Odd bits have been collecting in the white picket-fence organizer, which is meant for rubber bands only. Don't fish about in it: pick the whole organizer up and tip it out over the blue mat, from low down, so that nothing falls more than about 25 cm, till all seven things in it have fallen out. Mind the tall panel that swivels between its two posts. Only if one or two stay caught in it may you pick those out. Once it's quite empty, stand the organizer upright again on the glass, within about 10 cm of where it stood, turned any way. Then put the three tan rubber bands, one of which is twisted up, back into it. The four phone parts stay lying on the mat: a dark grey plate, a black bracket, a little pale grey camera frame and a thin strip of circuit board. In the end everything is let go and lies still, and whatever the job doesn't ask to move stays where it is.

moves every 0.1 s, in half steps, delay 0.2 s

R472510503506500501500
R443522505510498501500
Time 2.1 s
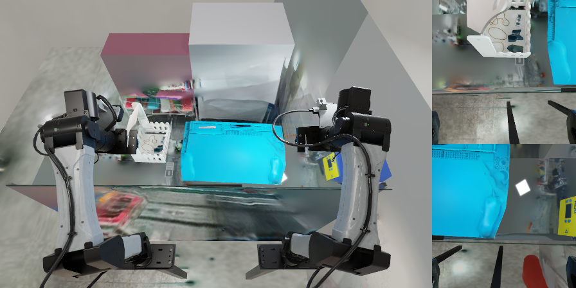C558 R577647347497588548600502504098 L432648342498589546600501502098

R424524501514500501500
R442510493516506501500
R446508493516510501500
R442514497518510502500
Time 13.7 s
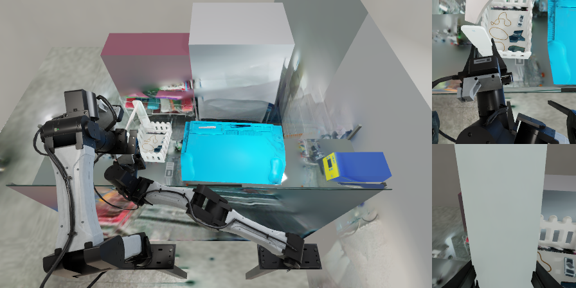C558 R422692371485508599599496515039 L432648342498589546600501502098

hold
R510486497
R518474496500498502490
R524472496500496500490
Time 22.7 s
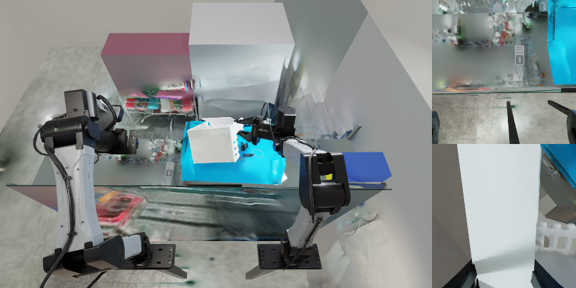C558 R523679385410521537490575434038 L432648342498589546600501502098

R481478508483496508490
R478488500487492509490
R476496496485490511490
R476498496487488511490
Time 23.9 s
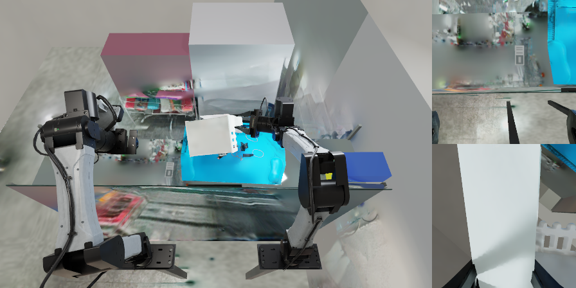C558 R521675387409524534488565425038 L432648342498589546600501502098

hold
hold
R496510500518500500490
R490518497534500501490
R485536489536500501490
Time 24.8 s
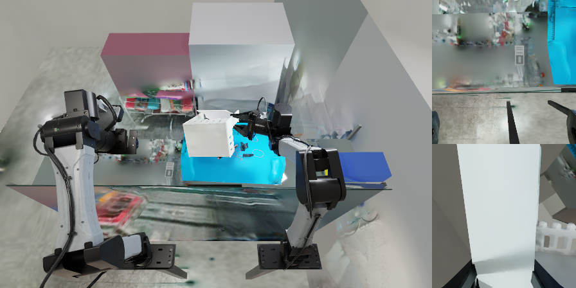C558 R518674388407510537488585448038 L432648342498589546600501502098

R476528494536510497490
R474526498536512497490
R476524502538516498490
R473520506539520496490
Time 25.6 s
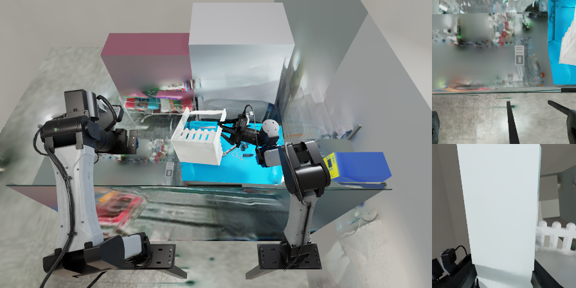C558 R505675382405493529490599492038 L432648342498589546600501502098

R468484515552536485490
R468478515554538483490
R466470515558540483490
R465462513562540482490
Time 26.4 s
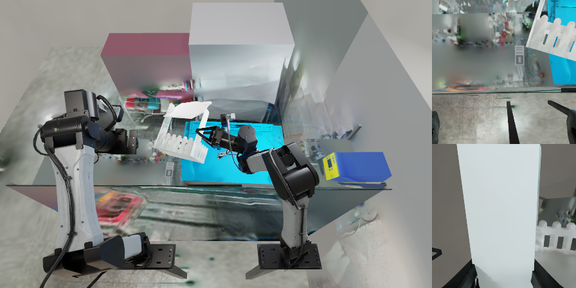C558 R486677377406495534507593535038 L432648342498589546600501502098

R462458517564546478490
R462464521564548478490
R462468523563548476490
R460476524561550473490
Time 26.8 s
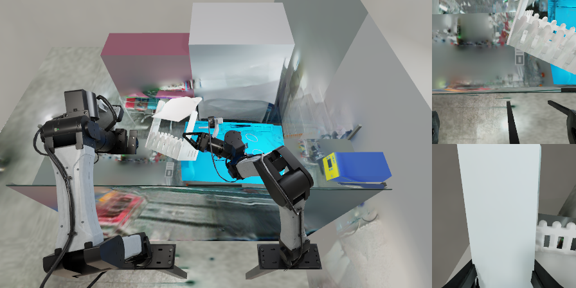C558 R475675373408494539519580557038 L432648342498589546600501502098

R457484528559550473490
R453496528557550471490
R455506526553552469490
R455510526551552467490
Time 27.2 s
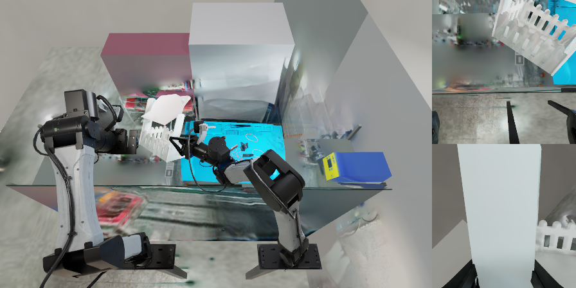C558 R464675369412494547534561572038 L432648342498589546600501502098

R456506524551552467490
R456506524551554469490
R456510524549554468490
R479500528538548475490
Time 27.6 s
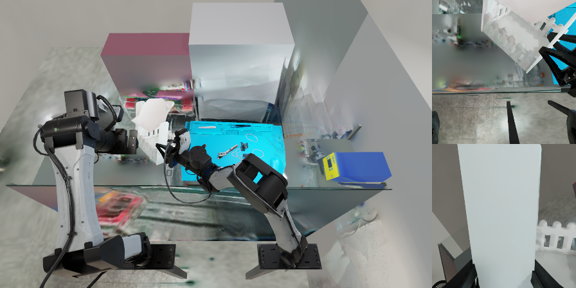C558 R451681367417497556551538577038 L432648342498589546600501502098

R481500526532548477490
R476502526530550479490
R472506525528550480490
R476512516524546482490
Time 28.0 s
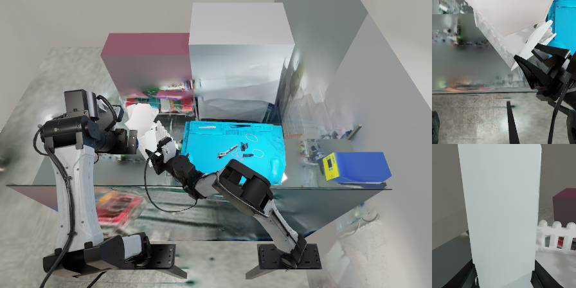C558 R441686365424498565563519575038 L432648342498589546600501502098

R487508515522542484490
R496504520517540486490
R504502522515536487490
R510500523513534489490
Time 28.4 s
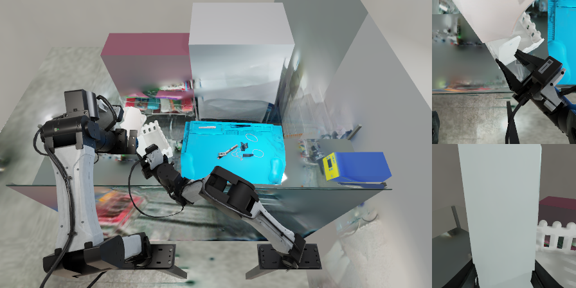C558 R431691363432496573573506568038 L432648342498589546600501502098

R514498523511530491490
R518500522509528493490
R522502520507524495490
R522508518507522495490
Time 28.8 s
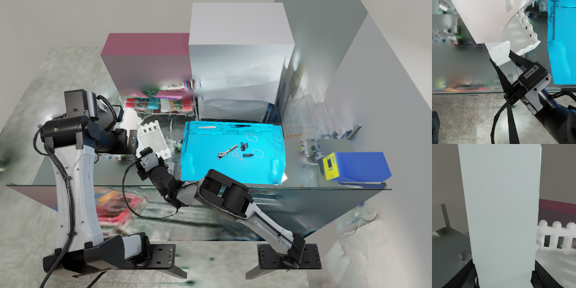C558 R429693364435496576576502565038 L432648342498589546600501502098

R522512518506522497490
R522512518504522496490
R523510516502520496490
R525508516502520496490
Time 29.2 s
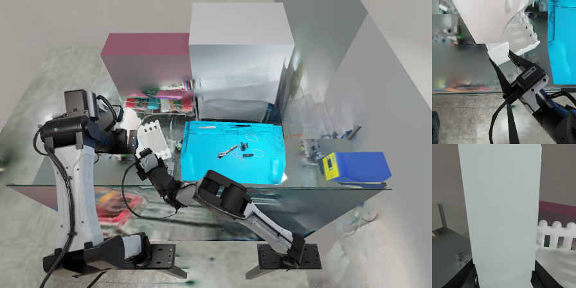C558 R429694364436495577577500564038 L432648342498589546600501502098

R525508516502520496490
R523508516502520496490
R523508516502520496490
R523506516502520496490
R521506516500516496490
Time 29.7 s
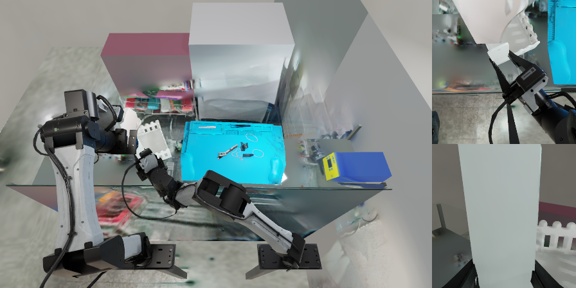C558 R429694364437494578578500563038 L432648342498589546600501502098

R517506514500514496490
R513504509500508496490
R507504507
R504504502
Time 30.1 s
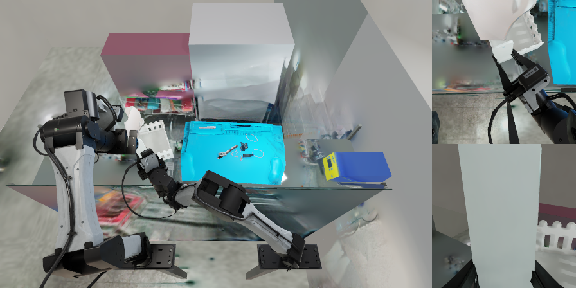C558 R431694366442494581582499558038 L432648342498589546600501502098

R502504502
hold
hold
R498504498
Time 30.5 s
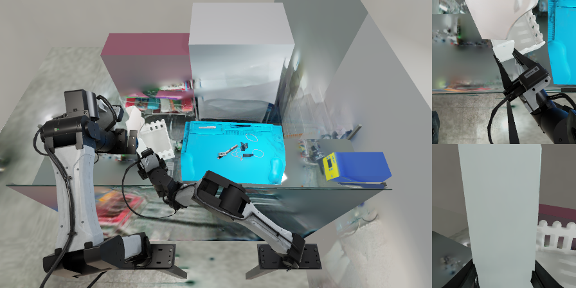C558 R432694366443494582582498557038 L432648342498589546600501502098

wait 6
R500502498500500500540
R500502498500500500540
R500502500500500500534
R500502500498500502505
hold
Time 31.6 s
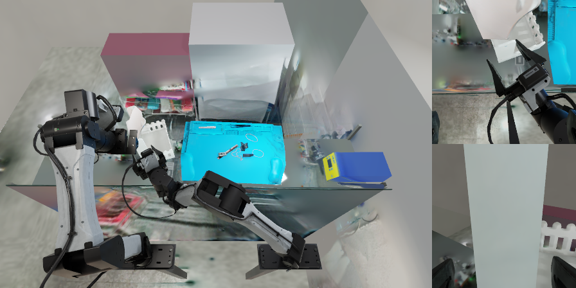C558 R432694366443494582582497557077 L432648342498589546600501502098

hold
hold
hold
R516504475
R535506451
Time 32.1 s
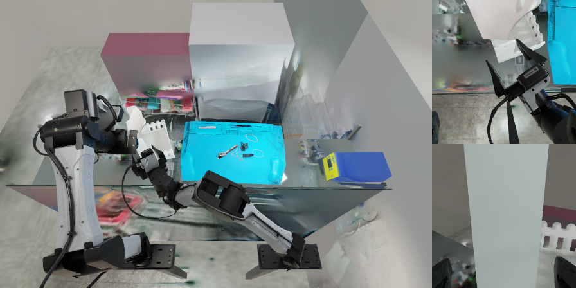C558 R432694366443494582582497557080 L432648342498589546600501502098

R551508430
R538486437
R547456452496504504500
R567444468490508503500
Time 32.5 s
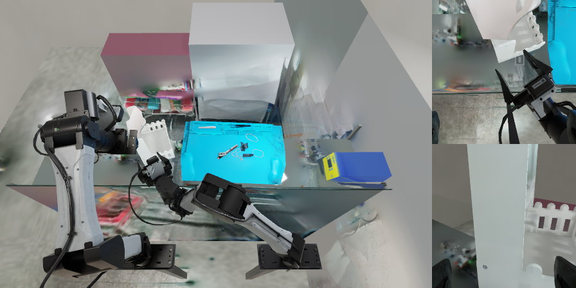C558 R437700358442497582582496557080 L432648342498589546600501502098

R585440476486512503500
R566448482489510505500
R567454488487510505500
R575466489482510498500
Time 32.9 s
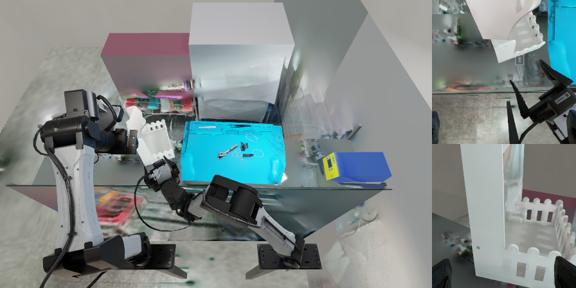C558 R446695354445503583583497555080 L432648342498589546600501502098

R589460492480512498500
R573450497485512507500
R576448503485514507500
R588462502482514502500
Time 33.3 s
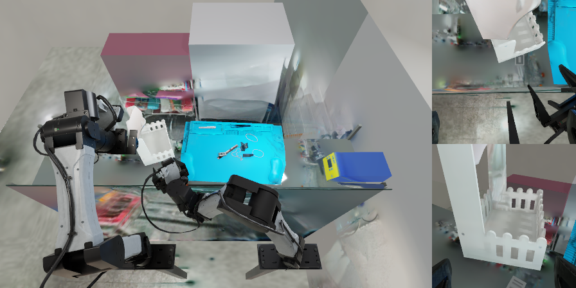C558 R456691351448514584585499553080 L432648342498589546600501502098

R598460501480516500500
R578458503485514507500
R576458501487514507500 L526510506500510500460
R584470500484512503500 L551520513500518500460
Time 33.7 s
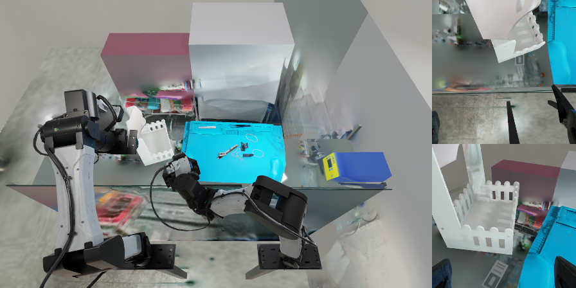C558 R468686351454525585588501548080 L432648342498589546600501502098

R597470499482512500500 L571532515500526500460
R572466501487510505500 L556524507500518500461
R569466496487508505500 L554522505500518500473
R575478493484508501500 L559522510502520500492
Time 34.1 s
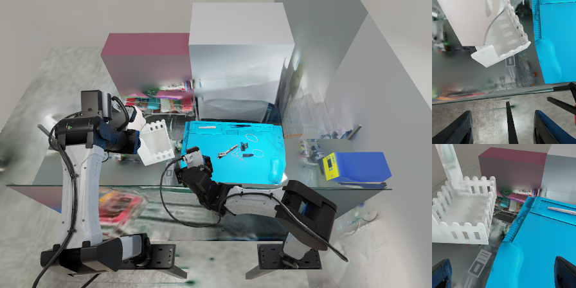C558 R480681352460533585591503541080 L440652344504589545600500491038

R587470494482510500500 L569528510500524500500
R569470496487508505500 L552524507500518502500
R565470496487506505500 L551526509500516502500
R571474496486506503500 L559530512500516502500
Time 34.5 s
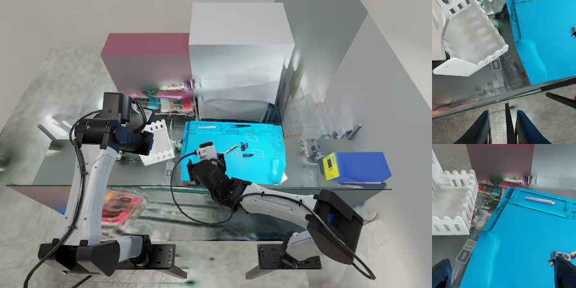C558 R492677351466542584593504536080 L450656347510589545597500478021

R579464497486508503500 L569536514498520502500
R556456499491506507500 L551534511496514502500
R552452501491504507500 L549536513496512502500
R560452500489504505500 L557538513498512502500
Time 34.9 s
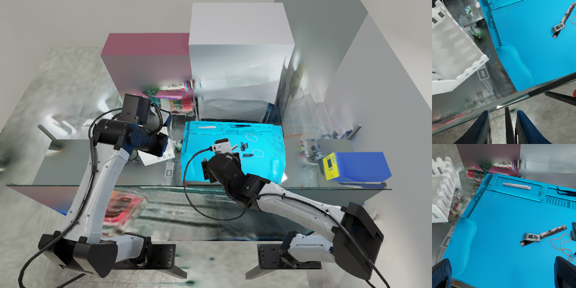C558 R505675350472552581595503531080 L461659349516588544594500466021

R572448499487506505500 L569542514496514502500
R552448499493504507500 L551538509494510503500
R550450501493504507500 L549538513496508504500
R558458497490502503500 L555538515498508502500
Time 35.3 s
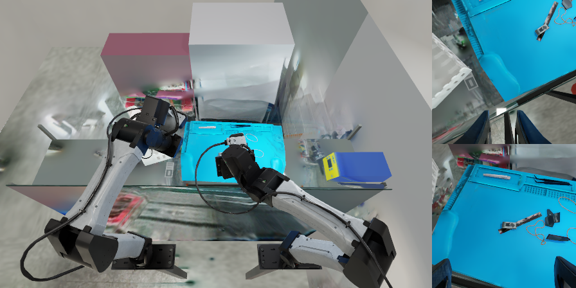C558 R517671350477560577596505526080 L471664351520589542591500458021

R573454497490504501500 L565544514498508502500
R552454499496500502500 L549540509496506504500
R550454499494498501500 L549540511496502504500
R559458495490500499500 L555540515498502504500
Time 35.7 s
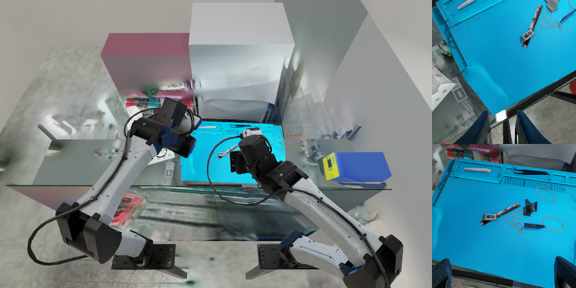C558 R529667350481566572598506520080 L481669354523589540587499452021

R571456496488500499500 L565546516
R548458498496498500500 L549538511498500504500
R548458498496496500500 L547536512
R557462493490496497500 L553536517
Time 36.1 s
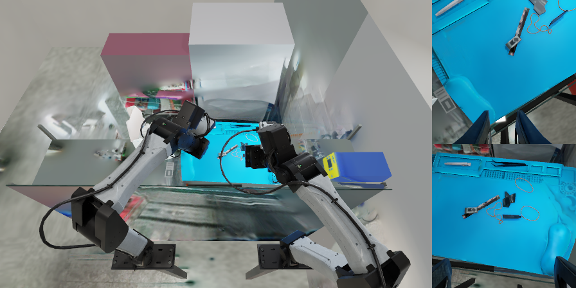C558 R541662349486573567599506514080 L491675356524589538586499448021

R571458496488498497500 L565542518500498502500
R548466502492496497500 L551534515
R546474502490494497500 L552526519
R556474499486496495500 L560520526
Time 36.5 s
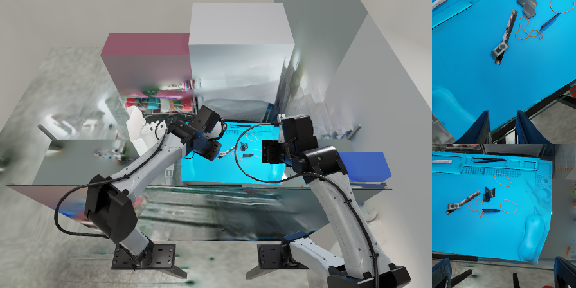C558 R554655348491578562600505508080 L501683357523590536585499447021

R570468500486498495500 L572524527
R550472505492494495500 L556520521
R550472505492492495500 L556520521502496500500
R558472501488494497500 L562518526
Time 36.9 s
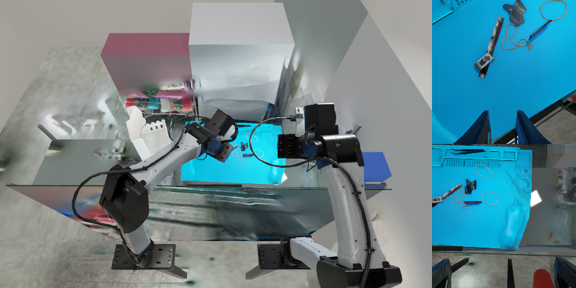C558 R564652347495583556600504504080 L510688359523590536585499447021

R572468503486498495500 L574524529
R554476505490494495500 L558522521
R526486506498490498500 L558524521
R506494505500490500500 L566522526
